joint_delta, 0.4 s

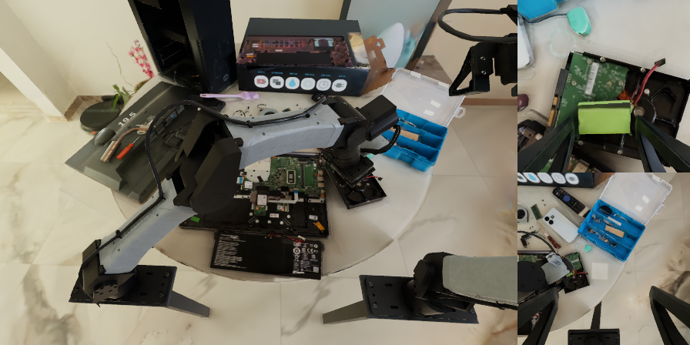R joints -13 76 98 -83 -6 -11, 273 -356 307, 48 0 -88, -1 -100 0, 98. L joints -62 147 134 -54 -2 -5, 287 -206 45, 22 -33 -92, -83 -55 0, 64. Camera -77 -2 556, 57 5 -82, 5 -100 -3

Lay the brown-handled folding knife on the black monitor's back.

R500500500500500500501 L506451508474511494499
